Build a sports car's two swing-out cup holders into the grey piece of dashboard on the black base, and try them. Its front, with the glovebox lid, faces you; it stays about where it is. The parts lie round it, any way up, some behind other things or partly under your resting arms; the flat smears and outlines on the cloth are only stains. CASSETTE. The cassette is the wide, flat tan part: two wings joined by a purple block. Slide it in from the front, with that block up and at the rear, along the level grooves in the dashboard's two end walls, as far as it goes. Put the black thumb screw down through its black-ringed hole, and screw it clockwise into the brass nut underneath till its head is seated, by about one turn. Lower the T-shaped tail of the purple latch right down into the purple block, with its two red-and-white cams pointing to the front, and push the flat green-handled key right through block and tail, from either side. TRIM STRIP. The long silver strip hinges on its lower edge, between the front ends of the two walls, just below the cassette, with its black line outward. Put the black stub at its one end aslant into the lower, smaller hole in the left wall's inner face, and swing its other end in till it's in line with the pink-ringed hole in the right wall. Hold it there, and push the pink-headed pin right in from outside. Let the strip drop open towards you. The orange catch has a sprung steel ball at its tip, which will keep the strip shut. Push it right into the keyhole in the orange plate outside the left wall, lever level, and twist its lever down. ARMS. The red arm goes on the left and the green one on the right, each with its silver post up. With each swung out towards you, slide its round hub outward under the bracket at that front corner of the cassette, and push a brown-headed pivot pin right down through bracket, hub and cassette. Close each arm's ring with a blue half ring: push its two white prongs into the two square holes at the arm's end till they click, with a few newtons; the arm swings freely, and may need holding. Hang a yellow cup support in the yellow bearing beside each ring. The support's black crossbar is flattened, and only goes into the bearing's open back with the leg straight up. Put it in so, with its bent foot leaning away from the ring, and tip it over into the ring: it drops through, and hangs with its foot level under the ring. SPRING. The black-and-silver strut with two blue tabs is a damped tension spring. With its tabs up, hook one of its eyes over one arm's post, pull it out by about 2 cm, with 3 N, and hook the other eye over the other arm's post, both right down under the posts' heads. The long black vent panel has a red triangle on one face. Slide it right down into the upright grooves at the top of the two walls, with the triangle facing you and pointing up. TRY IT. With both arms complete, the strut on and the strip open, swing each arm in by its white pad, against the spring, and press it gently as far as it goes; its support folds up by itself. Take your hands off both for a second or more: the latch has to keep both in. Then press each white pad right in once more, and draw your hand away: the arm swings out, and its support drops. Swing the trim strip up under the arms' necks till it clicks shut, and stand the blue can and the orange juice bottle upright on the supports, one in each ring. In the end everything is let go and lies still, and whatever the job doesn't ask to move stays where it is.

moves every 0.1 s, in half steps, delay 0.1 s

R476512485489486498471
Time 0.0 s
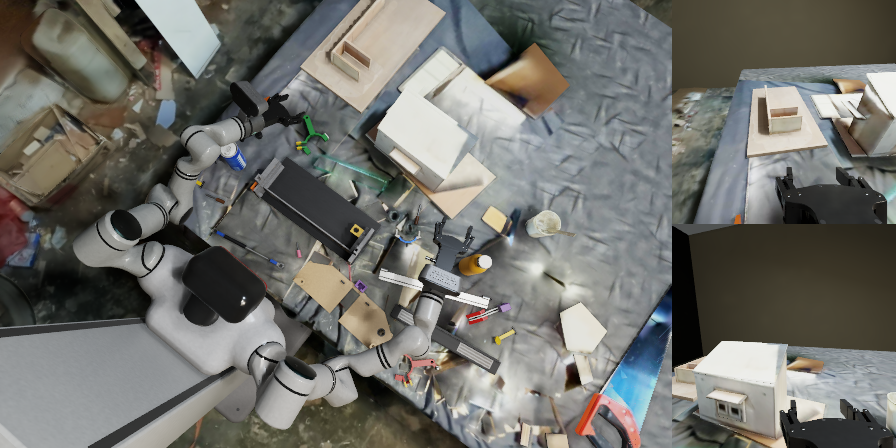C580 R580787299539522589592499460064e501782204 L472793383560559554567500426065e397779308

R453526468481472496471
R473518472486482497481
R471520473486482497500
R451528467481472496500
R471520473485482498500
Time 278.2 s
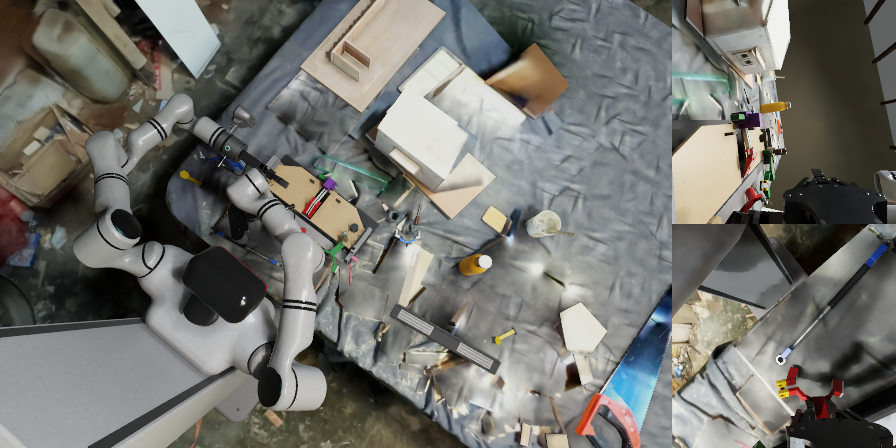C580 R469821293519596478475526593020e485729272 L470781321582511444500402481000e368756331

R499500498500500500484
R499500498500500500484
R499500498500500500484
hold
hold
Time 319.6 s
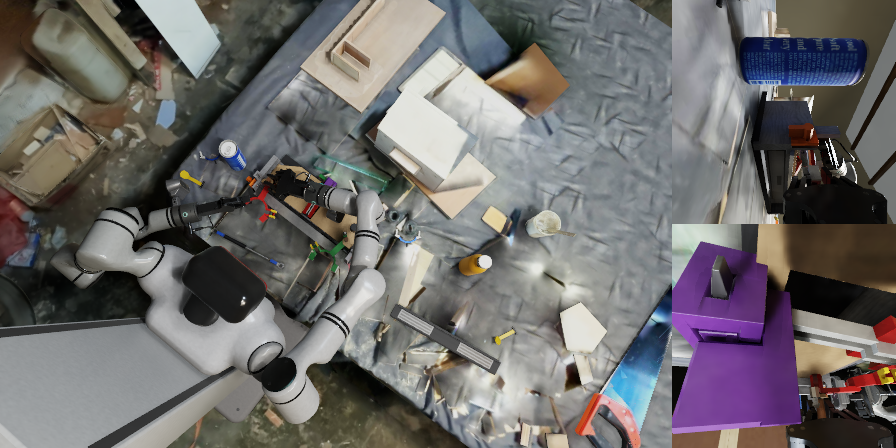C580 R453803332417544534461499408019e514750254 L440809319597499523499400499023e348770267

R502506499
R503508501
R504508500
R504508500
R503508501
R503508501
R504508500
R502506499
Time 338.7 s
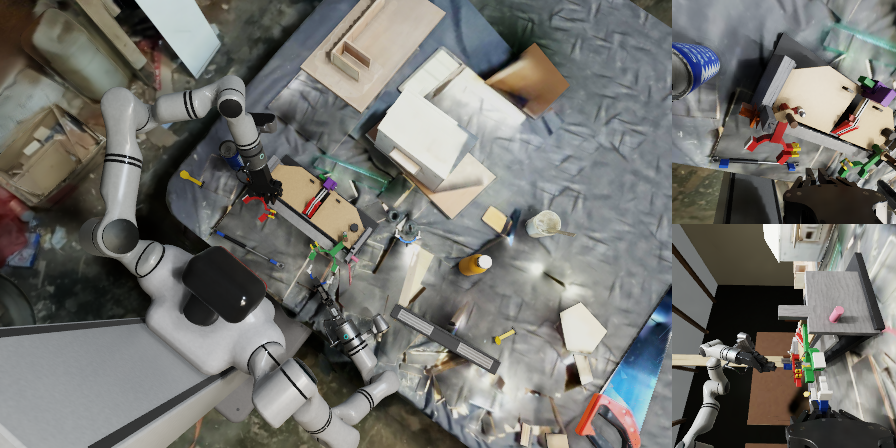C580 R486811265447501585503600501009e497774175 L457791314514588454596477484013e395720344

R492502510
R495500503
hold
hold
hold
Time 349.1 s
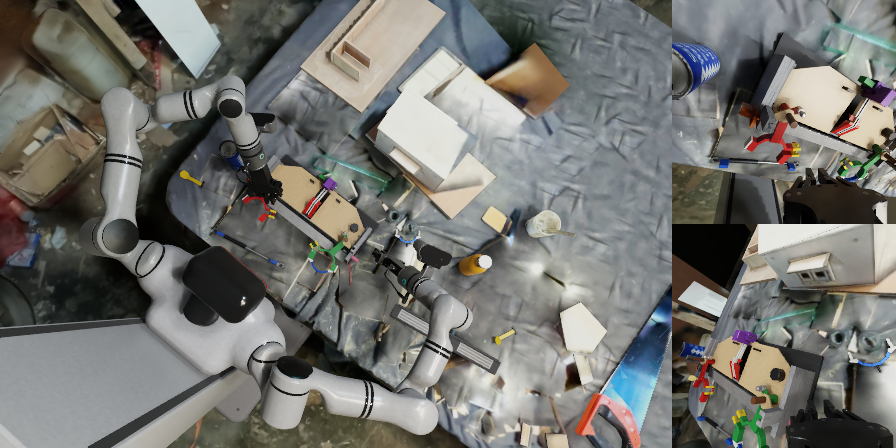C580 R531808283462580546583552478018e538741198 L457791314514588454596477484013e395720344

R527516547484484468500
R530516547484484468500
R529520545485486469500
R528526537486486471500
R526526529488488474500
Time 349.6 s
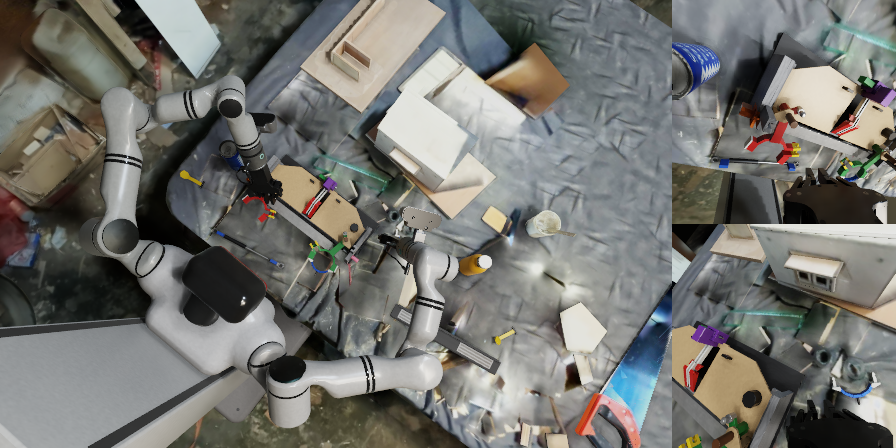C580 R538813294482594530596524484018e540736218 L457791314514588454596477484013e395720344

R521522522490492480500
R518520517492494484500
R515518512494494487500
R513514509496496490500
R512512507495496492500
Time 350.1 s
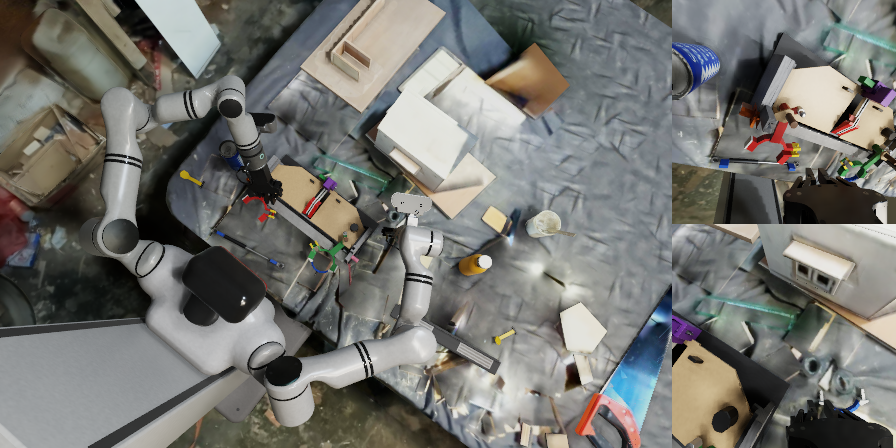C580 R543818298495598521599508489018e538735229 L457791314514588454596477484013e395720344

R510512505495496492500
R509510506497496492500
R510512505497496492500
R509510504496498493500
R504504502
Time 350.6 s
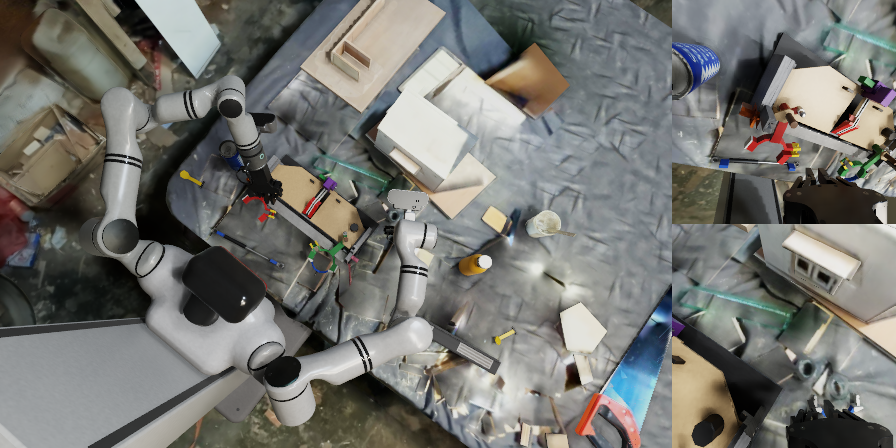C580 R546821299500598518600501492018e536735233 L457791314514588454596477484013e395720344

hold
hold
hold
hold
hold
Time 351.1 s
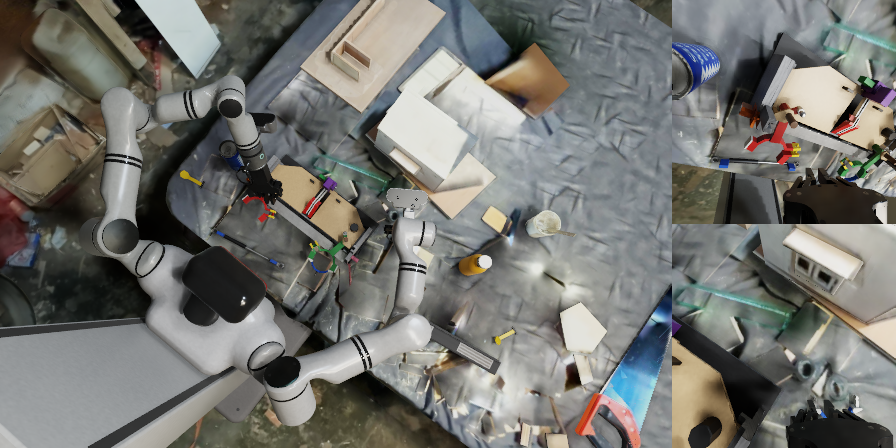C580 R546821300501598517600500492018e536735234 L457791314514588454596477484013e395720344

hold
R501516502
R501530502
R499532503
R500524500
R501518502
R501516502
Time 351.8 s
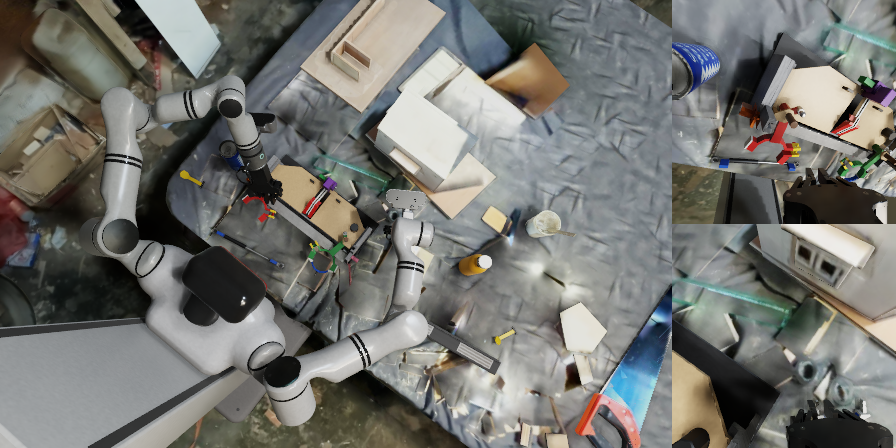C580 R546827300502599517600500492018e534738235 L457791314514588454596477484013e395720344

R499516503
R499516503
R498516501
R498512501
R500510500
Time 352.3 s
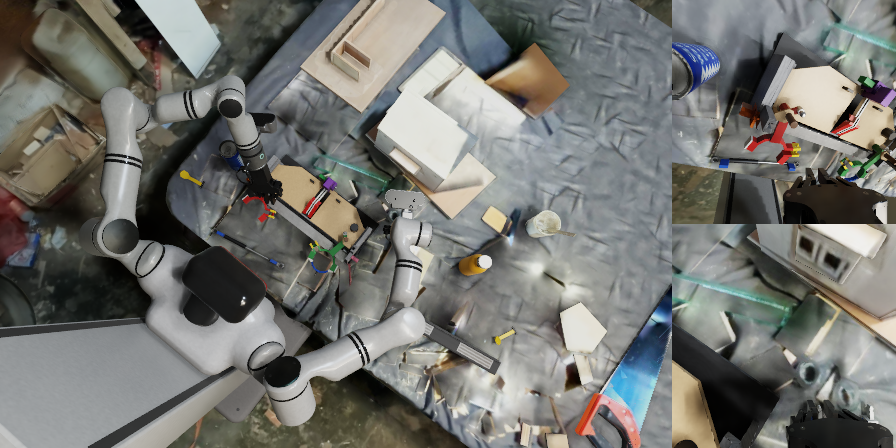C580 R546831301502599517600500492018e533740236 L457791314514588454596477484013e395720344

R503504501501500502482
R500502500501500502482
R498500501501502502492
hold
hold
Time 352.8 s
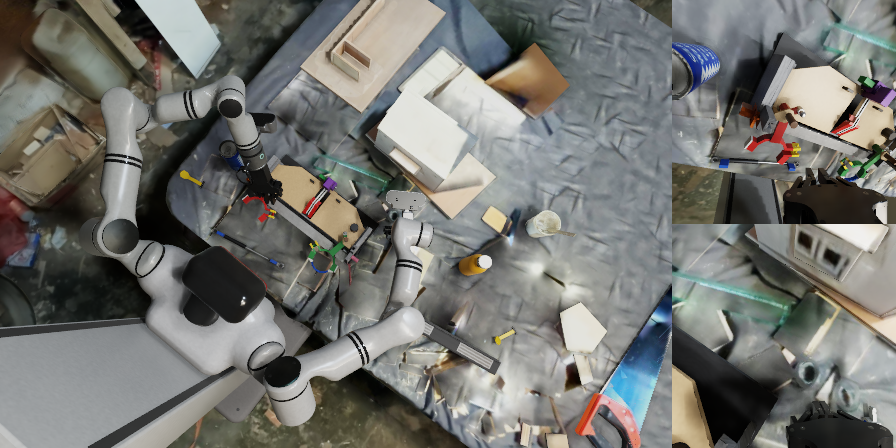C580 R547832301502599517600500492004e533740236 L457791314514588454596477484013e393720344

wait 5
R498480501 L501500497500500486500
R497460499 L501502494502502470500
R489444505498504501497 L497504499502498470500
R475438509498510504497 L497504502500498474500
R467440512500510504497 L499502503499500477500
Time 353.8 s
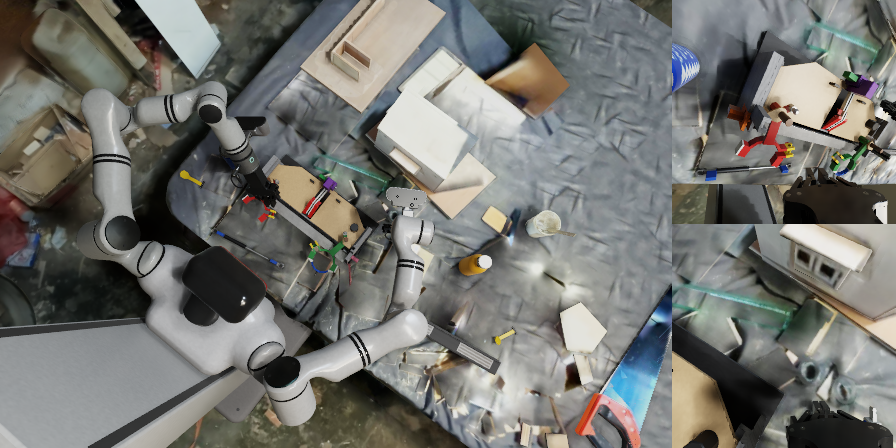C580 R544824301500599517599502488004e534737236 L458791312529584454590460483013e382723344

R470442509499510506496 L500502500500498478500
R468440509499512506496 L499502498500498478500
R464436514499514506496 L497504499500498478500
R462438510498512504496 L499504498501498476500
R461440513499512506496 L499502498501500476500
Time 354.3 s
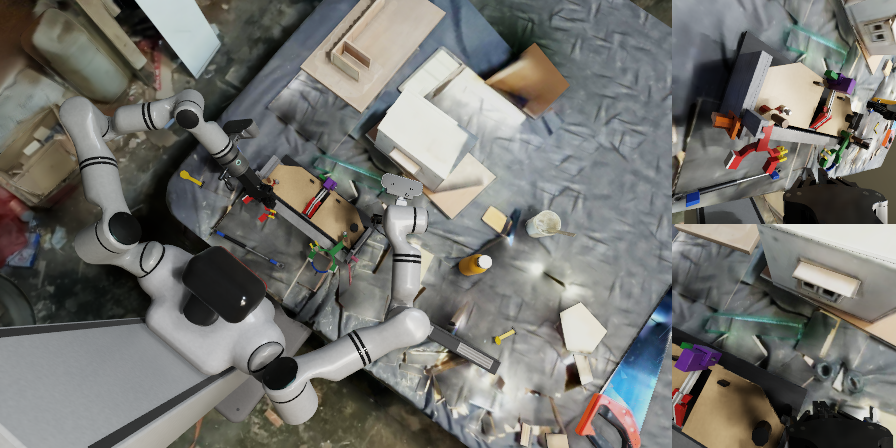C580 R534809304496599516597508476005e534729238 L458792311546576454579441482013e369728341

R463444512499512506496 L497504499500500478500
R455452512499516506496 L501502497499498477500e456548471
R445458514498516508496 L501502494497498473500e456554464
R451466512497512507496 L500504496498500478500
R446478513497516507496 L498502494499498479500
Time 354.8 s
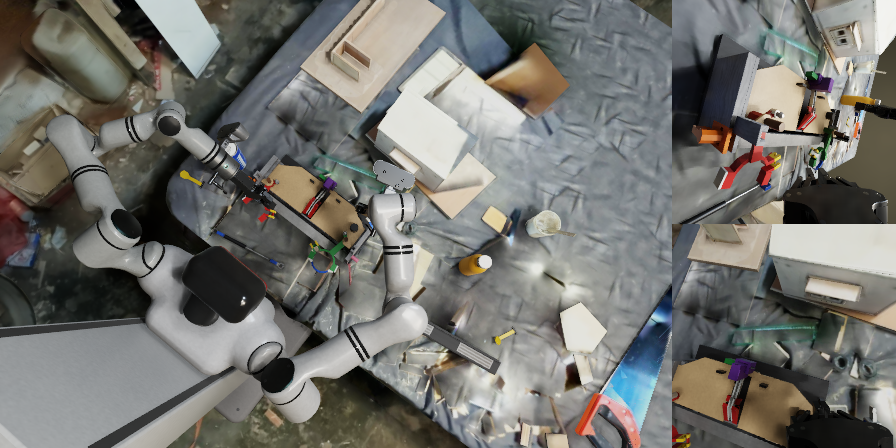C580 R522796307491598515591514462005e532723243 L458792310561564454564425480013e357738334

R435484513496520509496 L501498494498498475500
R435488513499516510496e487510520 L498502494498500478500
R435494513499516510496e486514519 L500500496498500478500
R434502512496518509496 L501498494498500478500
R432502513496518509496 L501500494498498478500
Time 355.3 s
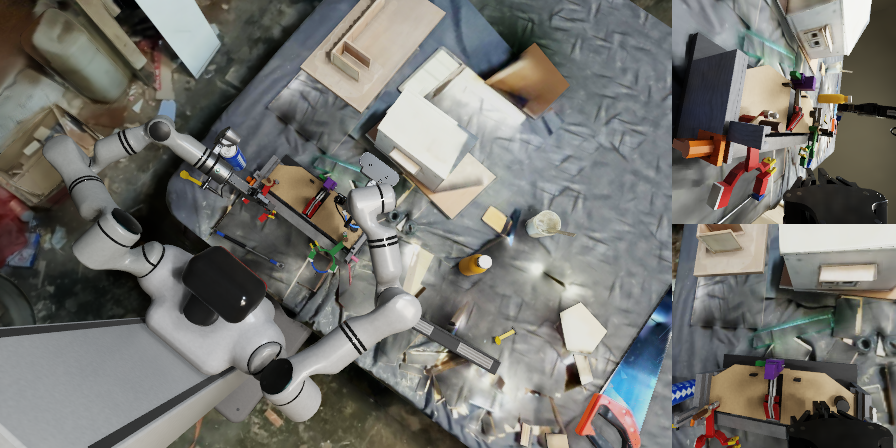C580 R506793310485598515581521444005e529724247 L458792309573550454546414479013e351748325

R429502512498518508496 L501500494498498475500e493550455
R428502513498518511496 L500500496497500476500
R430504514498516511496 L501500494498500478500
R429504512499518510496 L502498496499498487500
R427506509498520508496
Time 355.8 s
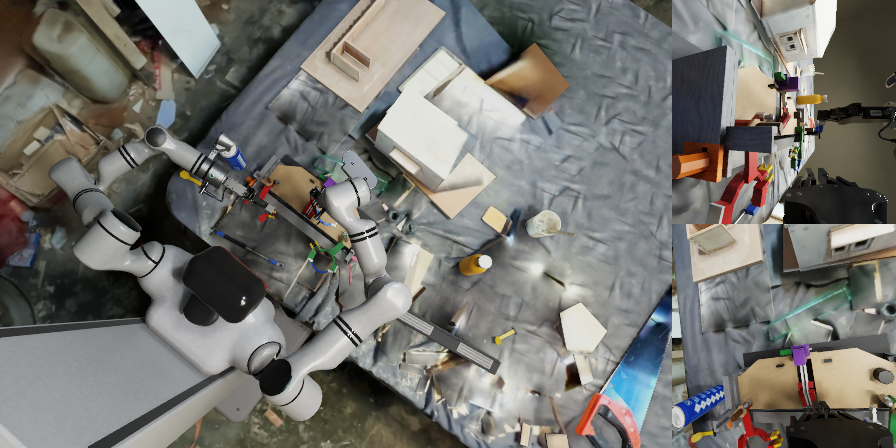C580 R488794313479596516566526429005e525726252 L459792308582534453528406479013e349758316

R436506508498516508496
R463506505499508506496
R472506504499508503496
R470506505499510503496
R467504504499506503496
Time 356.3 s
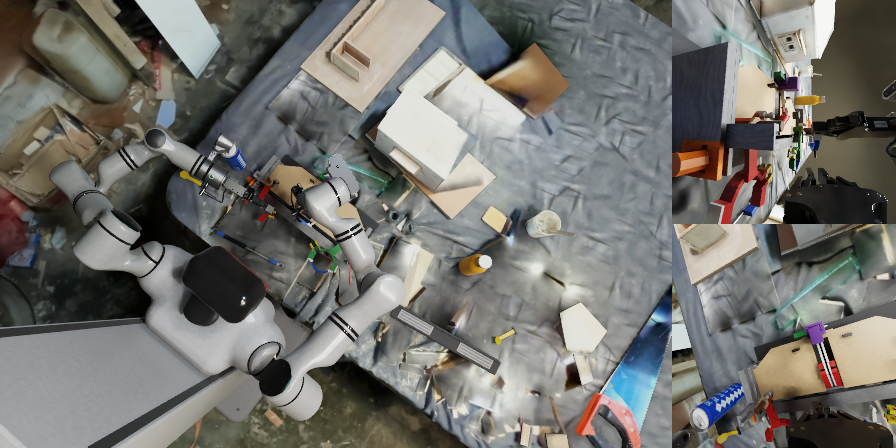C580 R476795314474595518553529421005e522728255 L459792308582533454527406480013e349759315

R476504503499506503496
R481504503499506503496
R485504502
R485504502500504500496
R485504502
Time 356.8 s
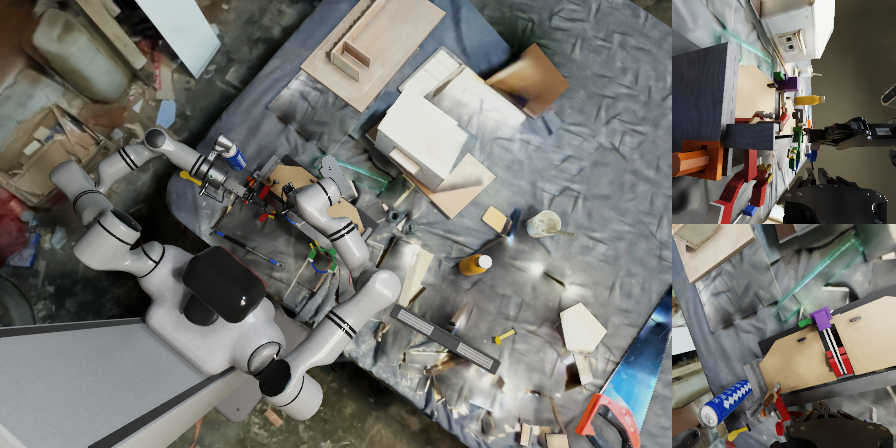C580 R469795315472594519547530417005e520729257 L459792308582533454527406480013e349759314

R488504503500502500496
R489502502500504500496
R494502502
Re497510502
Re497510502
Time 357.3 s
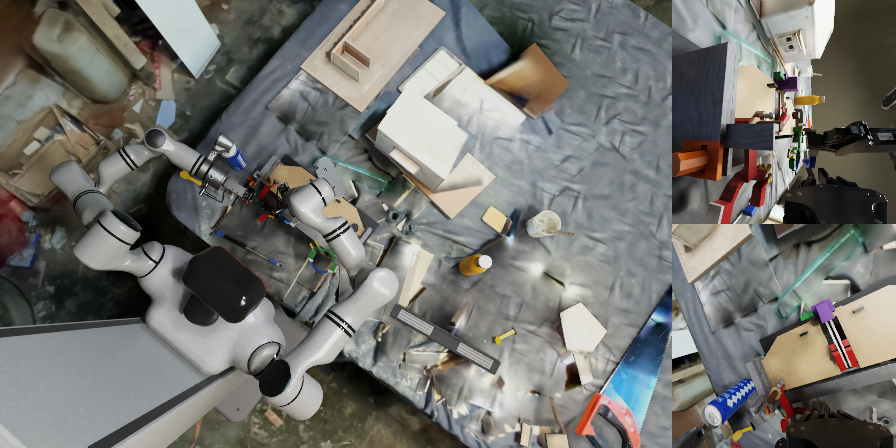C580 R467796315472594519545531416005e519730258 L459792308582533454527406480013e349759314

hold
hold
hold
hold
hold
hold
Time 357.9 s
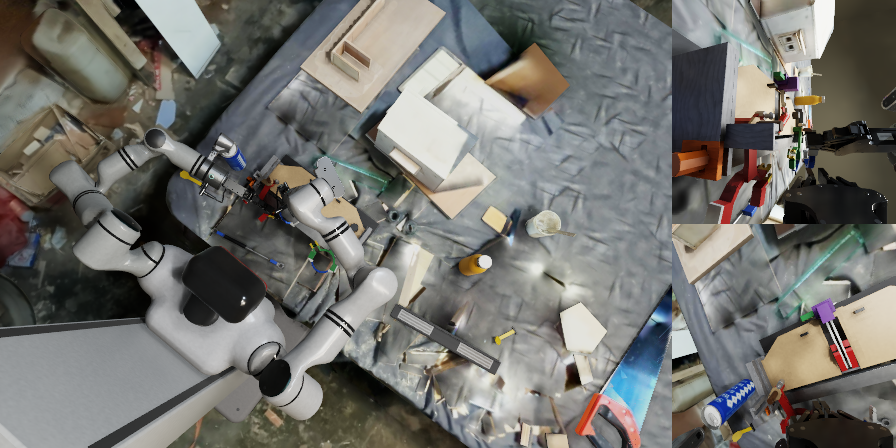C580 R467796316473594519545530416005e518731258 L459792308582533454527406480013e349759315

L512506490498502501500
L524510482
L521510484
L517508489
L518508491
L515508490
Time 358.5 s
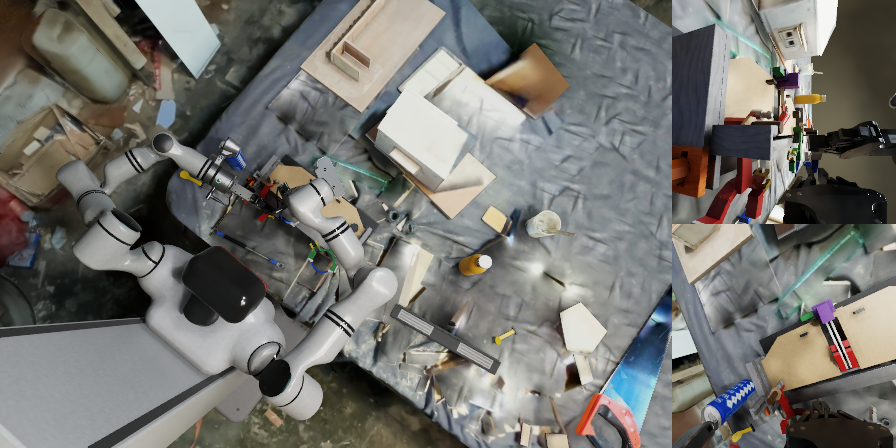C580 R467796316473594519545530416005e518731258 L463794305582533453527406481013e352761315

L508504495
L508506495
L512506492
L511506491
L512506492
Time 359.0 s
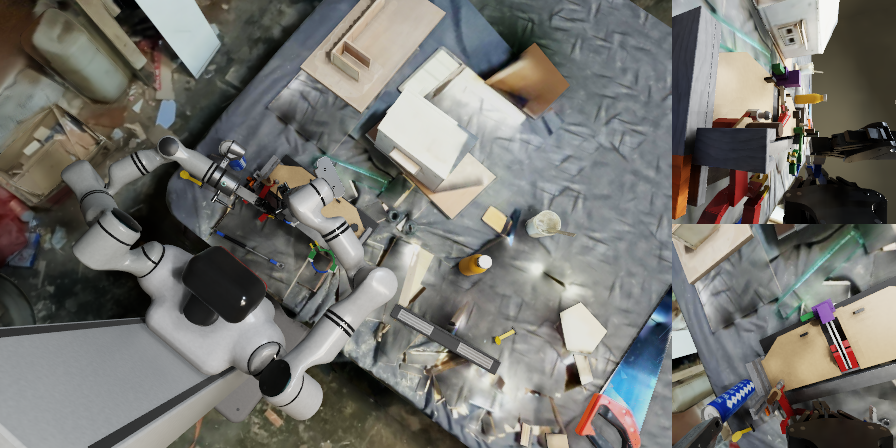C580 R467796316473594519545530416005e518731258 L466795303582533453527406481013e353762315

L508506495
L503504498500502500487
L502502499500500500487
L501500497500500500492
L501500497500500500492
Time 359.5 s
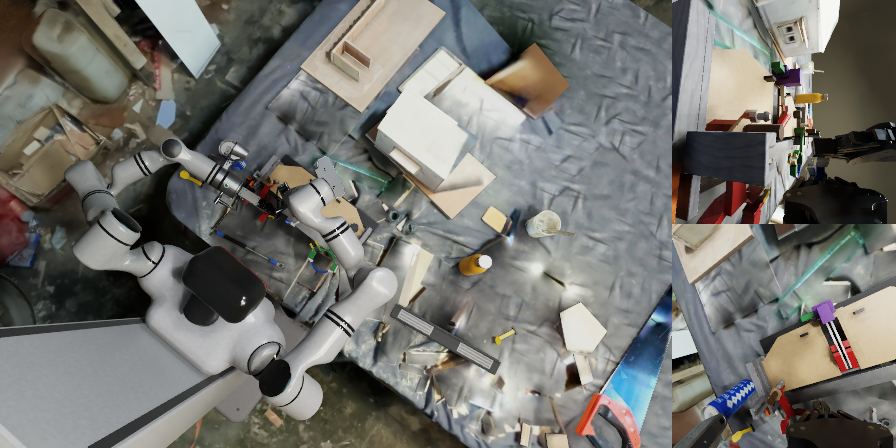C580 R467796316473594519545530416005e518731258 L467796303582533453527406480009e354763316

L501500497500500500492
hold
hold
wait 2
R500500500500500500514
R500500500500500500508
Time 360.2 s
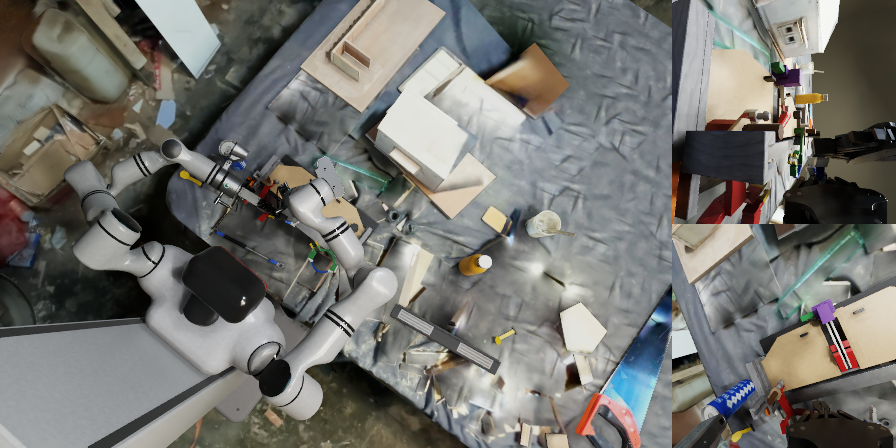C580 R467796316473594519545530416005e518731258 L467796303582533453527406480009e354763315

R500500500500500500505
hold
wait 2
R505486497
R508472495
R511464495
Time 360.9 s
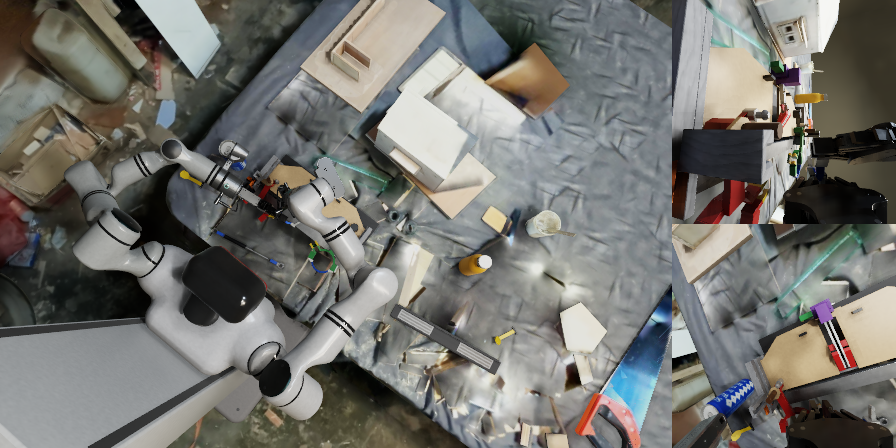C580 R467795315473594519545530416013e518730258 L467795302582533453527406480009e354763315

R511466495
R508478497 L479488518499498498492
R503492501 L459474536498498497492
L449472547497496495492
L441478526497494492492
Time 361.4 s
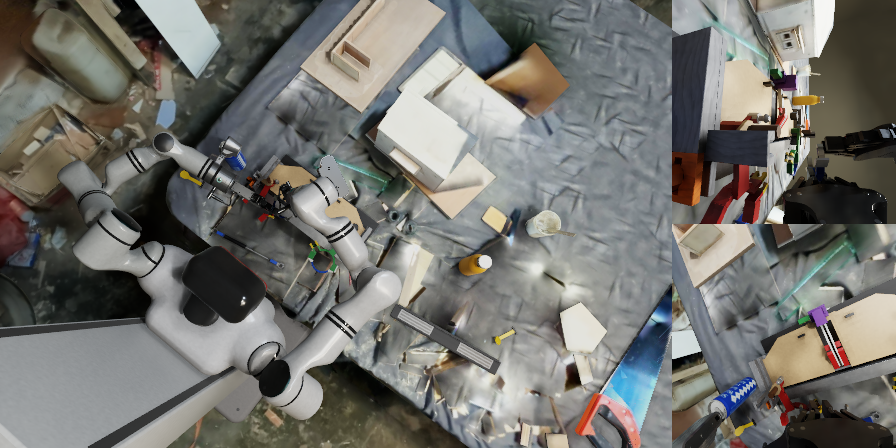C580 R469790314473594519545530416013e520727257 L462792307583531453525405482009e351762314

L433486510496492490492
L456496502496496493492e479508459
L465508482496494493492e484518449
L460514459496494490492
L454520454493494493492
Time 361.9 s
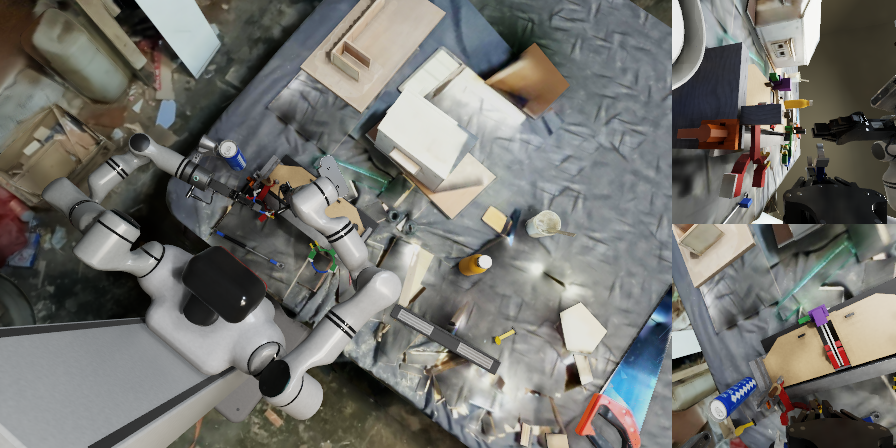C580 R469790314473594519545530416013e520727257 L450790307587523457518403485009e344762303

L456520454494494490492
L454518451492494488492
L453520449492492491492
L455524453492492488492e506516420
L455530455491492487492e515520431
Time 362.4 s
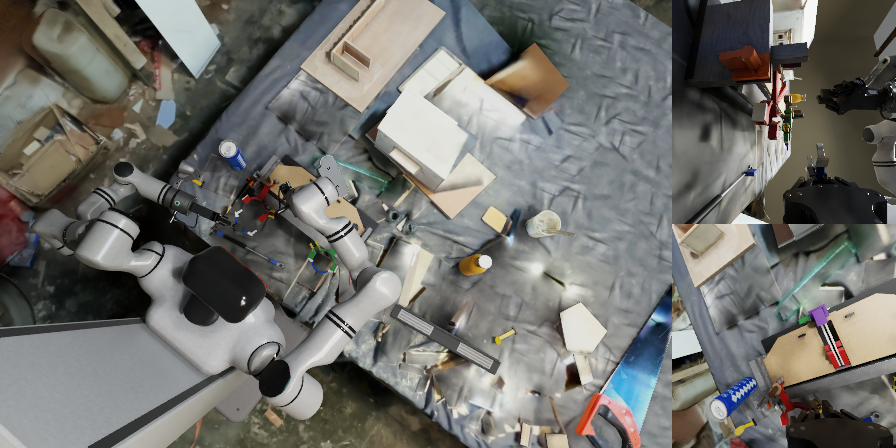C580 R469789314473594519545530416013e520727257 L436796293591511461508401491009e341764285

L473522472495494492492
L493528504496494493492
L502538529497494492492
L506526520498498494492
L510514520500500496492
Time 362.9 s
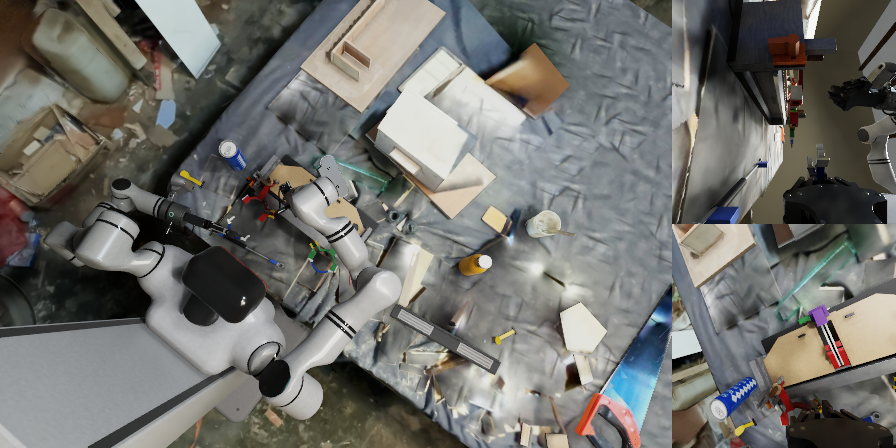C580 R469789314473594519545530416013e520727257 L433804293594504466503400495009e345769281

L512514526500500496492
L513514527
L511510521501500497492
L509508518
L507506515501500497492
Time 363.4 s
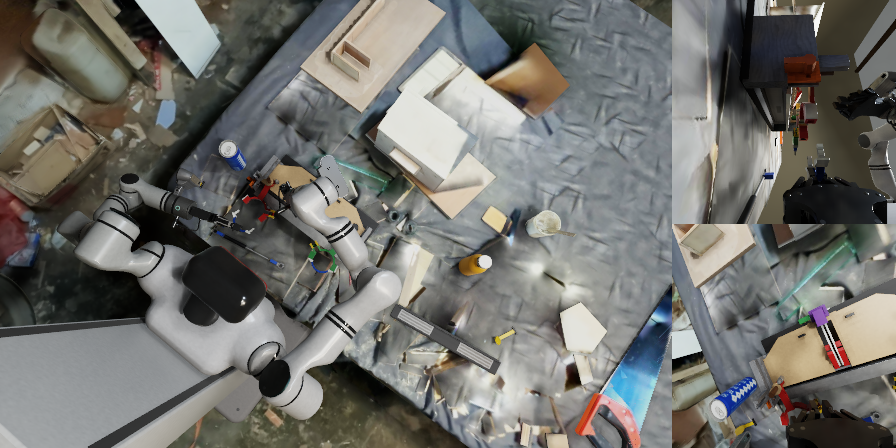C580 R469789314473594519545530416013e520727257 L435808299594502466501400496009e350772288

L506506513
L508506512
L506504513501498497492
L506504513
L504502507
